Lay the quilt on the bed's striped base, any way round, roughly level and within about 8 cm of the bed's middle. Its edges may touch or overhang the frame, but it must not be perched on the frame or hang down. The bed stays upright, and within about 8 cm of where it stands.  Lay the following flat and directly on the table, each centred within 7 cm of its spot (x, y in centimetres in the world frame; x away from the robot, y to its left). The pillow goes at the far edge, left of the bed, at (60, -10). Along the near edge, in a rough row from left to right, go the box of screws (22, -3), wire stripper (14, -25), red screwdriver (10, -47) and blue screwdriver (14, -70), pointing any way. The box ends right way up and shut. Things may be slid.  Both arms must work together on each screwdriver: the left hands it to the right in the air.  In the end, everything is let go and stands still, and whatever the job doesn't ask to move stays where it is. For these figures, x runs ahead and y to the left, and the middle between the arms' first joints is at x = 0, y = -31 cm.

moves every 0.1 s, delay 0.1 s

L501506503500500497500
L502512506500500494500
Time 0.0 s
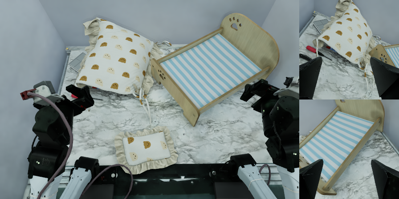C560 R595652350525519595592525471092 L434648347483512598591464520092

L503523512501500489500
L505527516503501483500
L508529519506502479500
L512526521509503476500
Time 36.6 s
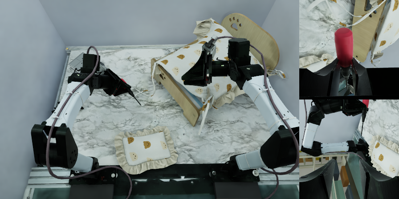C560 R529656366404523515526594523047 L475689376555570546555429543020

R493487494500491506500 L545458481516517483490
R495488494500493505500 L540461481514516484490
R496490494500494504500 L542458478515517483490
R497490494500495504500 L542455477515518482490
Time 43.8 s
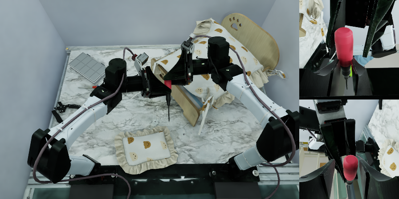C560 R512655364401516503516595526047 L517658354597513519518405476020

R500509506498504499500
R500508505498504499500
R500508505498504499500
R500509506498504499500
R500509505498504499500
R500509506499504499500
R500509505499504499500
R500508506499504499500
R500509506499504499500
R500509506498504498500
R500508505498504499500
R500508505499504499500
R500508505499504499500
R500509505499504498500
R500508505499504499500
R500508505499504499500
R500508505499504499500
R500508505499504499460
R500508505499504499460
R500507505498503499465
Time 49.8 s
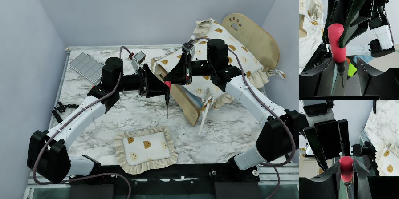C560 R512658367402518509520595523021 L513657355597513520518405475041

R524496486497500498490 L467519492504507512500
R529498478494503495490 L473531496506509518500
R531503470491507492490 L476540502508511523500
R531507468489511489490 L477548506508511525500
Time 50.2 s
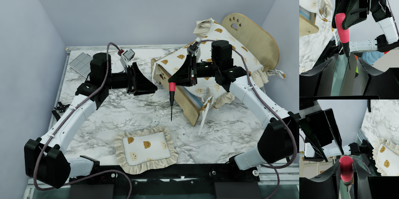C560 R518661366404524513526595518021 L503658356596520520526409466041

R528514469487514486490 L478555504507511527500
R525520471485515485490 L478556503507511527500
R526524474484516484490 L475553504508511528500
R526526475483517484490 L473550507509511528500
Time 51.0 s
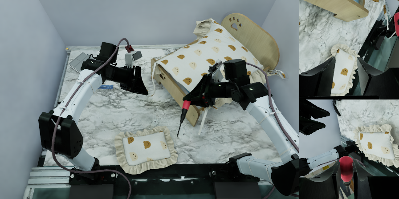C560 R534674352423556531554583484021 L493680367580558512553439440041

R528530475480518485490 L459539508506515527500
R529532475480518485490 L456538507505515527500
R529533475480518485490 L455535508504516527500
R529533475480517486490 L454534508503517527500
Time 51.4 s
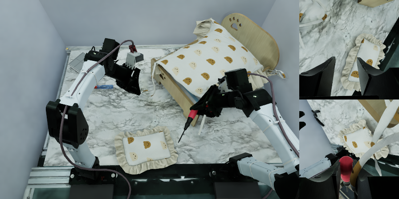C560 R543684346440573533562568462021 L484689374566574510556459428041

R529532476480517486490 L453532508502518527500
R529532476480518486490 L452530508501518527500
R530532477481518485490 L451528509501518527500
R530532478481519485490 L450526510500518527500
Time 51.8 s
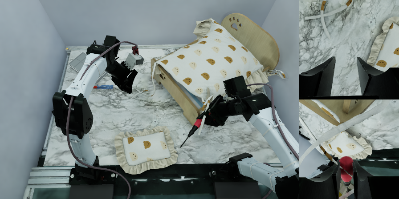C560 R551695340458587527565550443021 L473697381549587509552479417041

R530532479481519485490 L449523511499519527500
R530532480481519485490 L448522512498519527500
R522522485485515489490 L459517503496514521500
R521525485484515489490 L460515502495514520500
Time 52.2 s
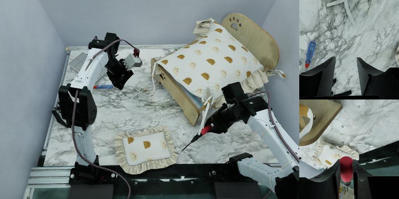C560 R559705335476595519562530427021 L462703391530595509541496409041

R522528484484515489490 L459513503494514520500
R519525485486513491490 L465510502494512517500
R518530485486513491490 L462513504493513518500
R516531487488512492490 L460515502492513520500
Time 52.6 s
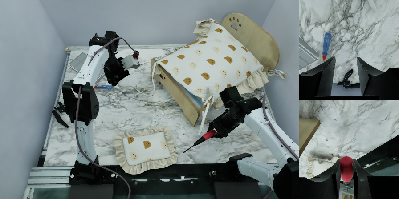C560 R565714332489599509556514418021 L454705397517598510531504405041

R513530489489511493490 L464512502493512518500
R510533493492510495490 L460516504493513520500
R506534499496508497490 L457517506493514521500
R503528501498506499490 L463514503493512518500
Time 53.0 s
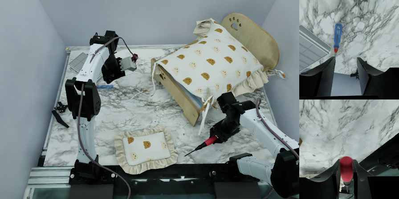C560 R569724328497600500551501414021 L446708403503599510519510402041

R501525502499505500490 L465519503493511517500
R499519505501504501490 L469520501493510515500
R498518504500504501490 L472521502494509513500
R498513502499504501490 L477520497493507510500
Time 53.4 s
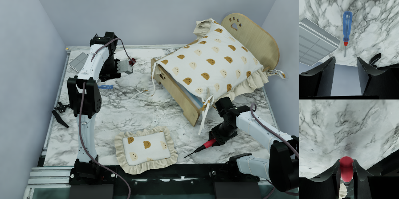C560 R570733329499600500549500413021 L439712408491599511508512401041

R498508502499504502490 L481523492492504508500
R498505501499503502490 L485525486491502506500
R499504500499503502490 L488526484491501505500
R499504497497503501490 L489526483491501504500
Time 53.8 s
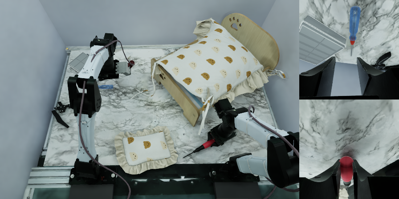C560 R570736330499600501548502413021 L436715411486598513504514401041

R499503497497503501490 L489522484491501504500
R499502496497503501490 L489518484491500503500
R499500496497503501490 L489517484492500503500
R499500495497503501490 L489520482491500503500
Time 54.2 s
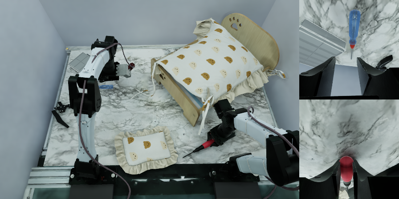C560 R570738330499600501548502412021 L435718411486598514503514401041

R499499495497503501490 L490521481490500503500
R499499496497503501490 L490517481490500503500
R499499495496503501490 L491514482491500503500
R499498496497503501490 L491514481490500503500
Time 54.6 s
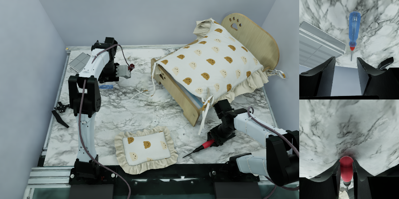C560 R570738330498600502548502412021 L435720411486598514503514401041

R499498495496503501490 L491514480490500503500
R499498495496503501490 L490513479490500503500
R499498495496503501490 L490513479490500503500
R499498495496503501490 L491513479490500503500
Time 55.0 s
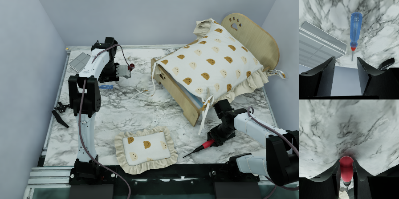C560 R570738330498600502548502412021 L435720412486598514503515401041

R499498495496503501490 L491512480490500503500
R499498497497502501490 L491511480490500503500
R499498497498502501490 L491511480490500503500
R499498497 L491511479490500503500
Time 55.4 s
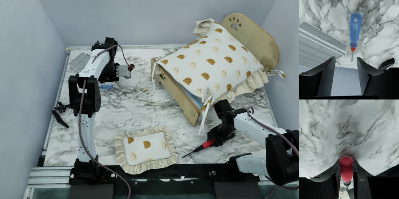C560 R570738330499600501547502412021 L435721412486598514502515401041

R499498497 L490511479490500503500
R499498497 L490511480490500503500
R499498497 L491511479490500503500
R499498498 L491511479490499503500
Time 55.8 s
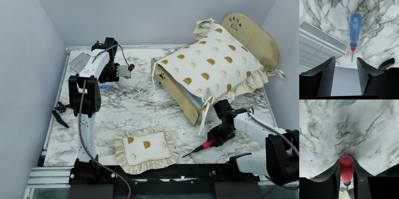C560 R570738329499600500546501411021 L435721412486598514502515401041

R499498499 L491511479490499503500
R498498500 L490511479490499503500
R498498501 L490511479490499503500
R498498502 L491511479490499503500
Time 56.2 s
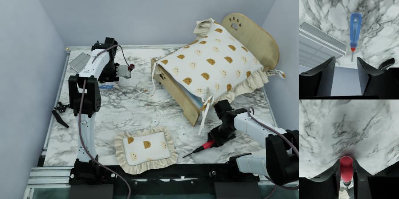C560 R570738329498600499546500411021 L435721412486598514502515401041

R498498502 L491511479490499503500
R498498502 L490511479490499503500
R498498502 L491511479490499503500
R498498502 L491511479490499503500
R498498502 L490511479490499503500
R498498502 L490511479490499503500
R499498502 L490514480490499503500
R499498503 L489517481490500503500
R499498503 L489520481490500503500
R499498503 L488523481490500503500
R499498503 L488524481489500503500
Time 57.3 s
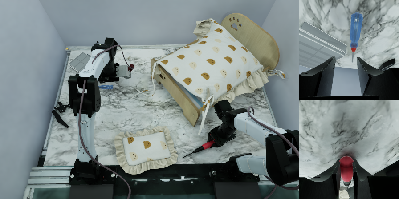C560 R570738328498600499546500411021 L435721412486598515502515401041

R499499503 L488524482489500503500
R499499502 L489524482490500503500
L489523482490500503500
L489523482490500503500
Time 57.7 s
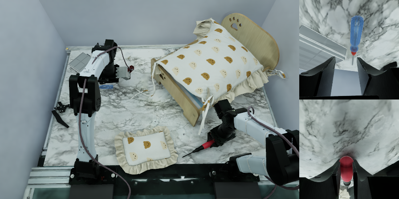C560 R570738329498600499546500411021 L434725412486598514502515401041

L489522482490500503500
L488524482490500503500
L488524481490500503500
L488524481490500503500
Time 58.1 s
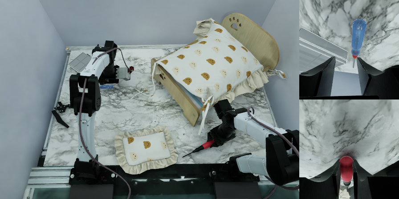C560 R570738329498600499546500411021 L433727413486598515502515401041

L489521480490500503500
L490521480490500503500
L490522479489500503500
L491524478489500503500
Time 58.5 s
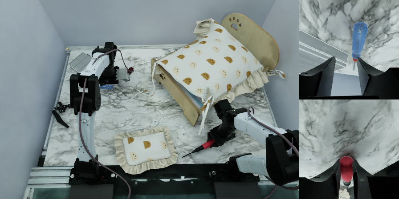C560 R570738329498600499546500411021 L433729414486598515502515401041

L491526478489500503500
L490525477489500503500
L490524478490500503500
L491524478490500503500
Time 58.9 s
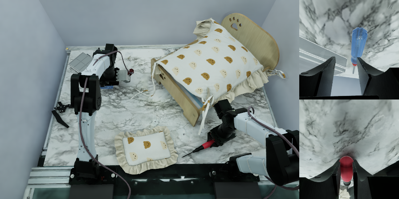C560 R570737329498600499546500411021 L433733414486598514502514401041

L491525478490500503500
L500500500500500500500
hold
L500500499
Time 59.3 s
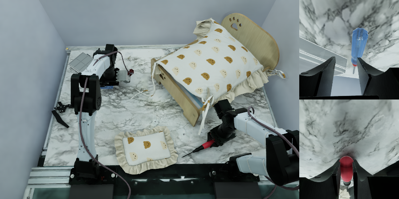C560 R570737329498600499546500411021 L433733414485598515502516401041

L499501495
L499502491496500500500
L499503489495500500500
L499503488495500500500
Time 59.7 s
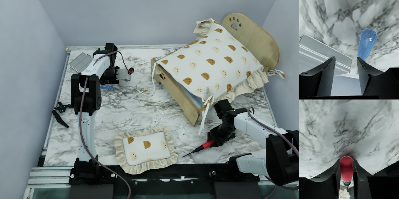C560 R570737329498600499546500411021 L433732417485597519502519402041

L499503487494500500500
L498503487494500501500
L498506485493500501500
L497508483492500501500
L497511482491500501500
L496513480491500501500
L496515479490500501500
L495518477489500501500
L495520475488500502500
L494523473487500502500
L494525472487500502500
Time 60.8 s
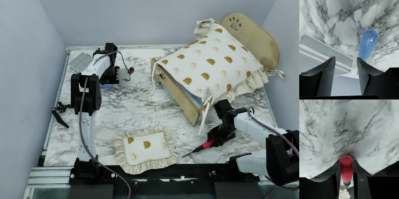C560 R570737329498600499546500411021 L433732417485597519502520402041

L493526471486500502500
L493524472487500502500
L493523472487500502500
L493523471487500502500
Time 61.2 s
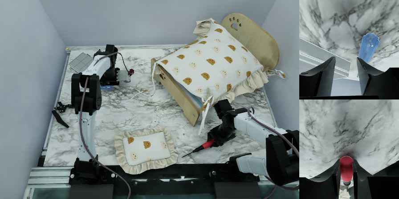C560 R570737329498600499546500411021 L433735416485597517502518402041

L492524470486500502500
L492525470486500502500
L491525469486500502500
L491525468485500502500
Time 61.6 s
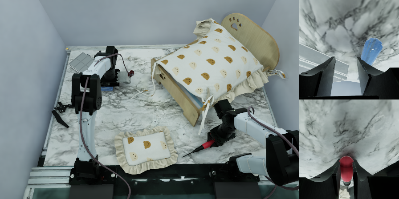C560 R570737329498600499546500411021 L433737415485598516502516401041

L491525469485500502500
L500500500500500500500
hold
L500500499
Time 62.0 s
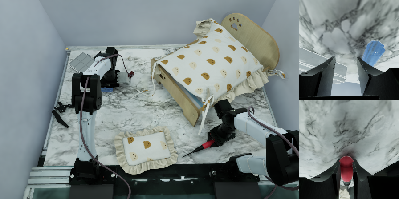C560 R570737329498600499546500411021 L433737415485598516501516401041

L499501494
L499502490495500501500
L498503488495500501500
L498503488494500501500
